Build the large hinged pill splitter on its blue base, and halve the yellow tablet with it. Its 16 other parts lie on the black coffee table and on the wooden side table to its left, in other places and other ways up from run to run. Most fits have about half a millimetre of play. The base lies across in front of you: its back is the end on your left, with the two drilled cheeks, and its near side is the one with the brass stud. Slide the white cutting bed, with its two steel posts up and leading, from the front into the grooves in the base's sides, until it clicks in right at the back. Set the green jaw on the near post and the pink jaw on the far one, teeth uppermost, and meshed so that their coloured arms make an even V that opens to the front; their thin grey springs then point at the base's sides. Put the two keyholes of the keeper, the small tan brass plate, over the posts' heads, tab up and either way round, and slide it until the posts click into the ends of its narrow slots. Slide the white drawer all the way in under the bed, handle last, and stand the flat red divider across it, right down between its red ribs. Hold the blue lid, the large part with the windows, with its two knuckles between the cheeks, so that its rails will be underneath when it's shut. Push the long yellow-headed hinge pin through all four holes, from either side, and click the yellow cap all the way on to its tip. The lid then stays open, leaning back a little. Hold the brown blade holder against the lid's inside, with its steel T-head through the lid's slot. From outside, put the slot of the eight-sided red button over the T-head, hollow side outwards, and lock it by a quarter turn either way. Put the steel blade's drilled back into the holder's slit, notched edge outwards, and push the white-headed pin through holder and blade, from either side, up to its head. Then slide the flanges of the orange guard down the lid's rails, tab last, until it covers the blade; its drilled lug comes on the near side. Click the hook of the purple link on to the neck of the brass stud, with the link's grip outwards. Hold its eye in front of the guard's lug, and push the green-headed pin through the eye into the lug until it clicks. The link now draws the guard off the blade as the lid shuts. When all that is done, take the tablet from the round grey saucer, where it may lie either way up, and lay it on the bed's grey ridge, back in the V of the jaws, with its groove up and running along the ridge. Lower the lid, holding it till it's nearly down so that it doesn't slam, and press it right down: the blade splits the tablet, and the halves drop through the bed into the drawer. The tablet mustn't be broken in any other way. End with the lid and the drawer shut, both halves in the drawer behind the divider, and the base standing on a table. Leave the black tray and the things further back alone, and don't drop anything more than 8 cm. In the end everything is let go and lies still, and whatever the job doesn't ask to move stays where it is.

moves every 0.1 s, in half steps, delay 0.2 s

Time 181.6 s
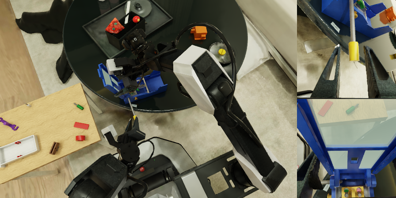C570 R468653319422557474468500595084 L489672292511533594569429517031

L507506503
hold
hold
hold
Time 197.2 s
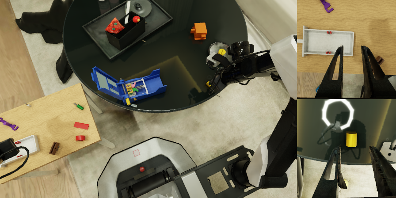C570 R571675333478594527576499565035 L389649267475581553590499544025

L498504499
L498504499
hold
hold
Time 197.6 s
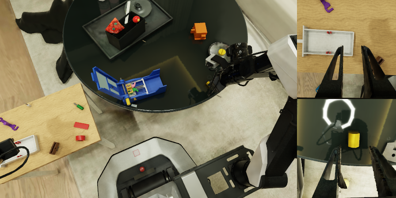C570 R571676332478594526576500565035 L389649267475581552590499544025

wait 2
R497506501
R497510501
R497514501
R497514501
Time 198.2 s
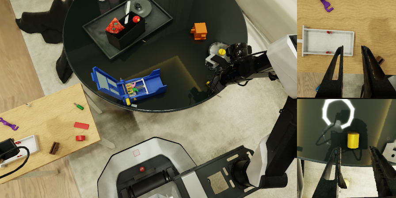C570 R570676333478594527577499564035 L389649267475582552590499544025

R497516503500502500500
R497514501
R497512501
R498512505498502499500
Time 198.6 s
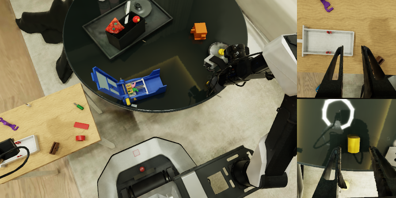C570 R570679333478594527577499564035 L389649267475582552590499544025

R497510507
R496510509
R496510509503502499500
R496510509
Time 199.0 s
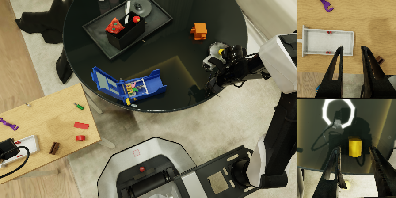C570 R569681334479594526578500563035 L389649267475582552590499544025

R497512503
R500514496
R501514492497500501500
R500514496
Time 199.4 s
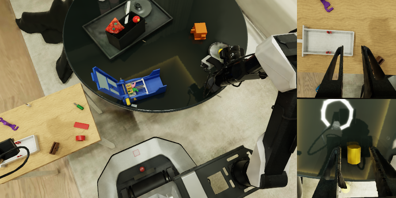C570 R569684335480594528578498562035 L389649267475582552590499544025

R498516499
R500512500
R500510496
R500500500500500500500
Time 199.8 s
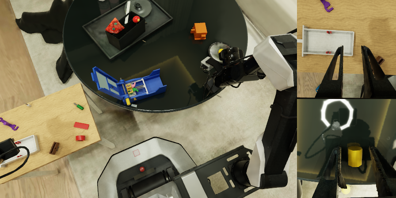C570 R569685335479594528578498562035 L389649267475582552590499544025

hold
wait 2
R500500500500500500472
R500502500500500500472
R501502498500500500485
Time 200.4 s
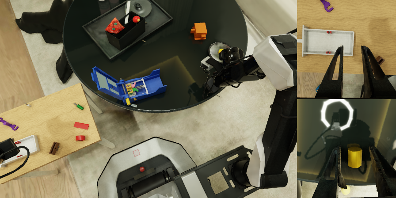C570 R569685336479594529578498562028 L389649267475582552590499544025

R501502498498500499491
R501502498498500499491
R500500500500500500491
hold
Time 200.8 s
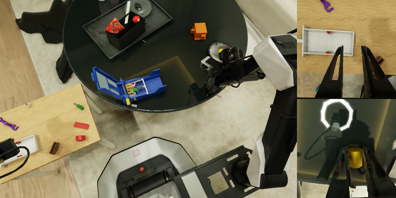C570 R569685336479593529578498562017 L389649267475582552590499544025

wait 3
R499488502 L531496509510502493475
R500474504 L561490520517504486475
R479450517502502505490 L602492541525510474489
R457430533506506511490 L624490557532510468500
R424420552509508519490 L634496562529514465500
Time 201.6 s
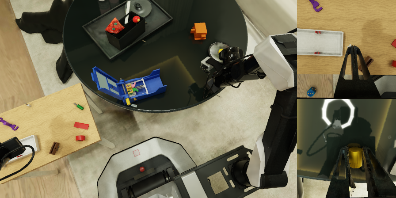C570 R569684335480594526579500562017 L397649270482579558589488543000

R403420560508510526490 L637502561525516463500
R389430558506510527490 L634510562522516461500
R381438550501510527490 L634514562519518462500
R373444540499508528490 L635522556514520463500
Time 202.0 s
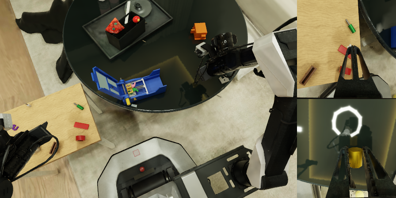C570 R554671344470590530584510554017 L422647283506566575585457531000

R369450534496508529490 L637530552510520463500
R365460523493506530490 L635540545507520464500
R363466518493504530490 L636544538506522466500
R360480506487504529490 L635554527502522466500
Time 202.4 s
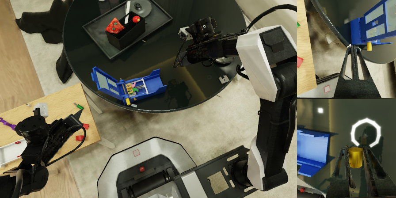C570 R530661351455584531585528545017 L448651295532553579572432516000

R359488497485504528490 L633560520499522467500
R361502489484502526490 L621566512500522471500
R359512481484500526490 L610570507498520475500
R364526472481500524490 L559558511498510486500
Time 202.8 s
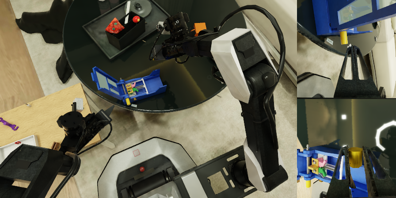C570 R503657352441576526579549536017 L474660300554540574554416506000

R369538464480498522490 L514542517
R389550459481498518490 L494516515
R405558458482498516490 L494498508
R448548468490498509490 L499494502
